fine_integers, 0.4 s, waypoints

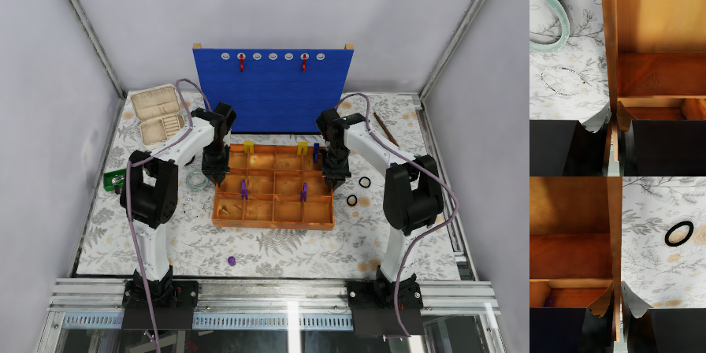R 300 -176 86, 1 -1 -100, -4 -100 1, 5. L 316 164 86, 2 -1 -100, -4 -100 0, 5. Camera -176 25 981, 50 0 -87, 0 -100 0
30034,-17570,8567,31316,-701,178,491,31641,16445,8552,31361,-671,270,499

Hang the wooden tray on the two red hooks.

30226,-17168,13879,31053,-679,4763,0,31573,16880,14306,30996,-617,4747,0
